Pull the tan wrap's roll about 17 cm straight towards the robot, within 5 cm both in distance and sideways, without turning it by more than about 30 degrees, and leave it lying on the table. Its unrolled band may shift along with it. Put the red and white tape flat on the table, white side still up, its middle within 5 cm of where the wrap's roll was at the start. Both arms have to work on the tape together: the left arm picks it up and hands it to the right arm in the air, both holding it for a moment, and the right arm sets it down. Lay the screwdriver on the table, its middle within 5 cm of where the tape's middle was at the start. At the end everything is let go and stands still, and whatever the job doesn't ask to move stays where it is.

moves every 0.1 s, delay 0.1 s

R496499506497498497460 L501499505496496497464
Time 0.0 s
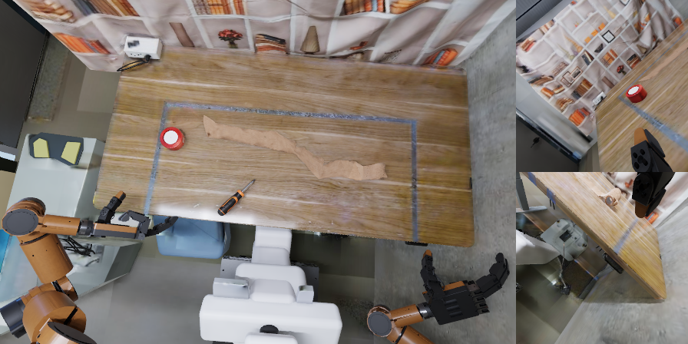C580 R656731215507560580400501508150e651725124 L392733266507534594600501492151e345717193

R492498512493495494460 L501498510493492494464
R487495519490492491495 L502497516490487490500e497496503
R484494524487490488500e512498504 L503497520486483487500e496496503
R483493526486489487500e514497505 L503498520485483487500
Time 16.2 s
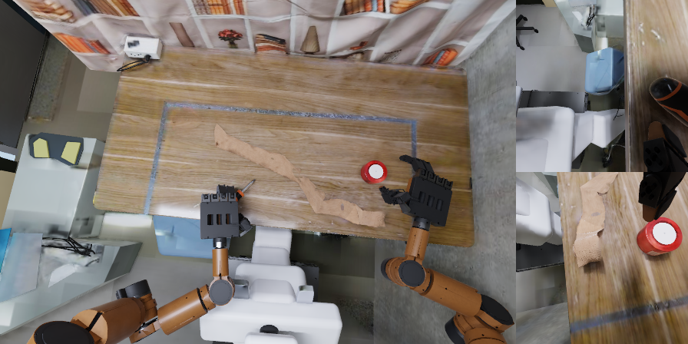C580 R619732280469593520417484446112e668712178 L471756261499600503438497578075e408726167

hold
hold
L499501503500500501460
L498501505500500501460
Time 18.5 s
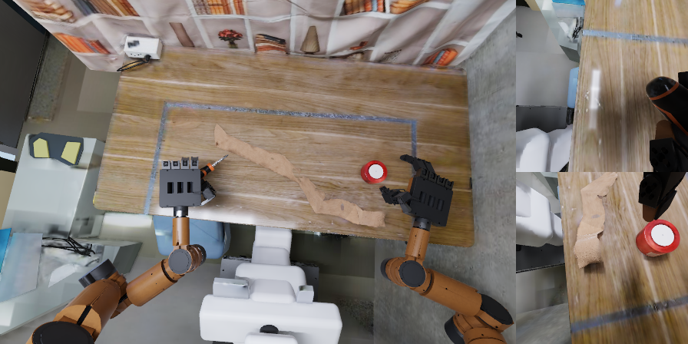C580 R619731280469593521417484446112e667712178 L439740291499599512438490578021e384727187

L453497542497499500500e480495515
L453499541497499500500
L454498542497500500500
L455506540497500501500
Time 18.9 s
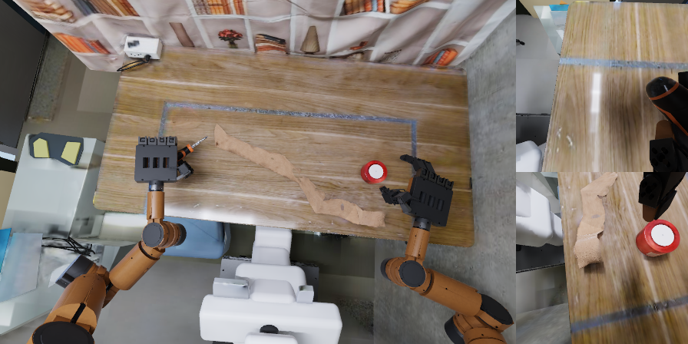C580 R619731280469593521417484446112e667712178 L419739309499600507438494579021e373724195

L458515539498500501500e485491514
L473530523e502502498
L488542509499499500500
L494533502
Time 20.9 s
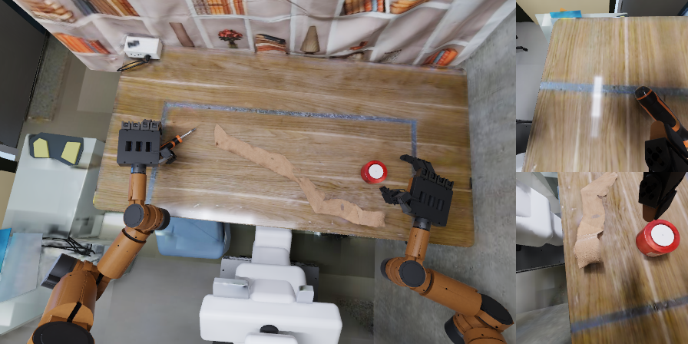C580 R619731280469593521417484446112e667712178 L405740319498600503438496578069e367721200

L502482499e503499505
L502496500
hold
hold
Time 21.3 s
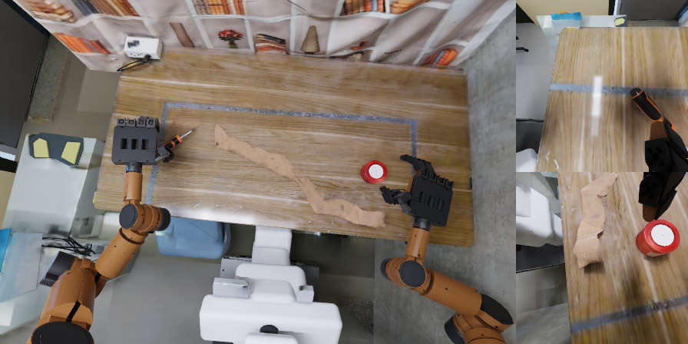C580 R619731280469593521417484446112e667712178 L406734319498600503438496579069e367720202

hold
hold
hold
hold
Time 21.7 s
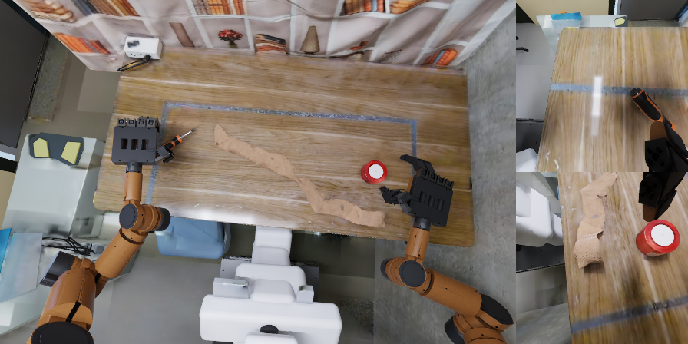C580 R619731280469593521417484446112e667712178 L406734319498600503438496579069e367720202

hold
hold
hold
hold
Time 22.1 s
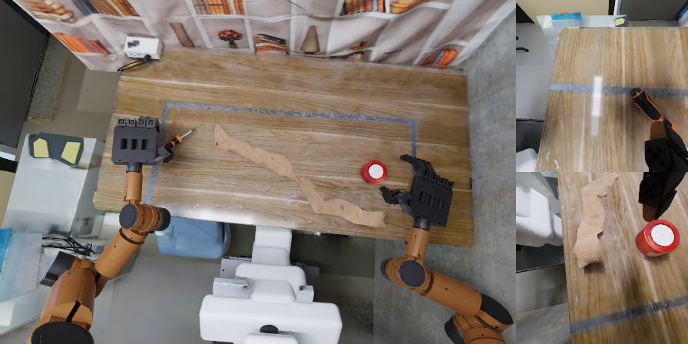C580 R619731280469593521417484446112e667712178 L406734319498600503438496579069e367720202

hold
hold
hold
hold
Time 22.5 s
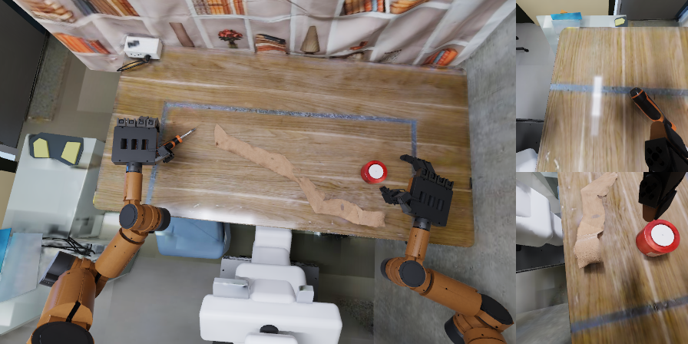C580 R619731280469593521417484446112e667712178 L406734319498600503438496579069e367720202

done
